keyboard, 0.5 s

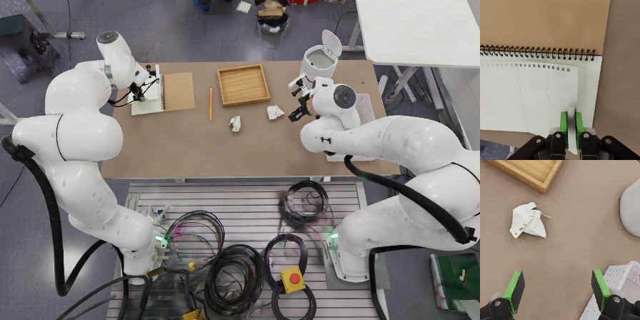R 229 976 685, -19 86 48, 78 -16 60, 82. L -429 1021 778, 0 100 5, 23 5 -97, 9. Camera 1086, -1 90 43, 100 1 0

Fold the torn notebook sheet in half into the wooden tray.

L> r93 w25 i6 j2 x9
